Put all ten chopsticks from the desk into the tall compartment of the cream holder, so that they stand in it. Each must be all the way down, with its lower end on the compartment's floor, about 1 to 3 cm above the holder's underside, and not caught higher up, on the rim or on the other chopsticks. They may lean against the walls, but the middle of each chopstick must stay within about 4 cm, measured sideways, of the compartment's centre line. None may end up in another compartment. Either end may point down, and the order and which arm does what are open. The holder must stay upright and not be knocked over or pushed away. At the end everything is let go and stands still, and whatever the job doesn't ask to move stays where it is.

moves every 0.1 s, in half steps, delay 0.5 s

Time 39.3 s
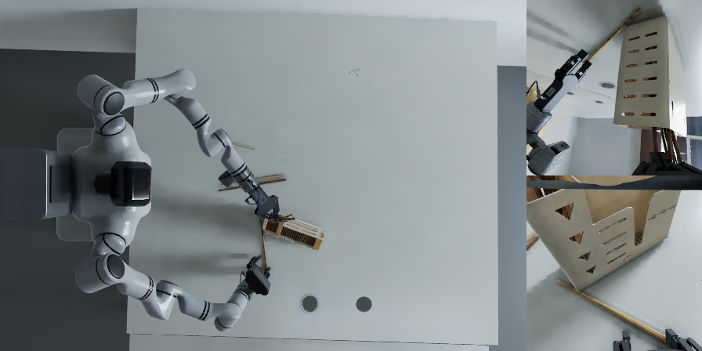C587 R520996181535585538565507424046e445908170 L533949223559531426576511565006e453908325

R464500504488472507494
R468502504490478505500
R482504505494492500493
R490506501498506498494
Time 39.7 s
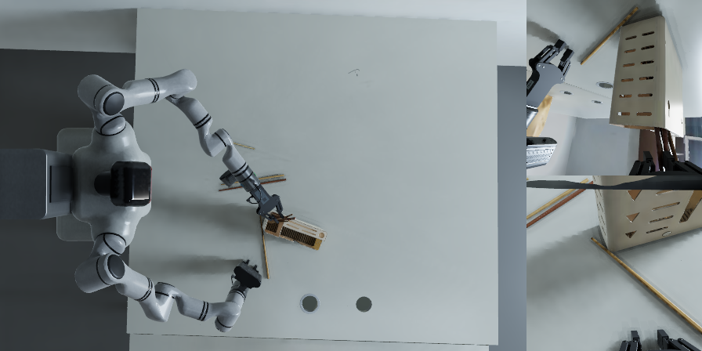C587 R510998180522591536583502445025e444909168 L534949223560531426575511565018e454907325

R494506500500504498492
R498506498500502500495
R504502498500500500490
R504500498500500500492
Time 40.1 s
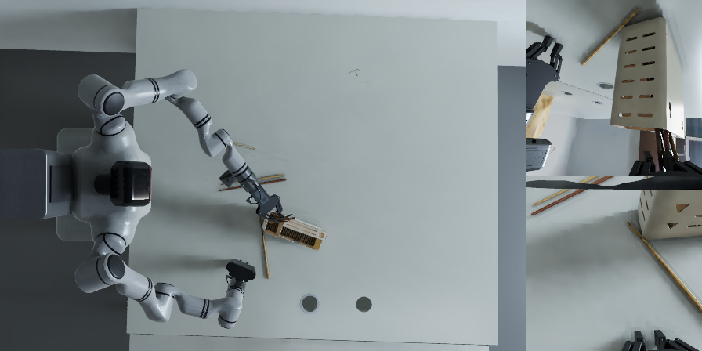C587 R503998181513594532592501461017e443909168 L534949223559531426575511565018e454907325

R504484496
R502472494
R496468492
R495464490
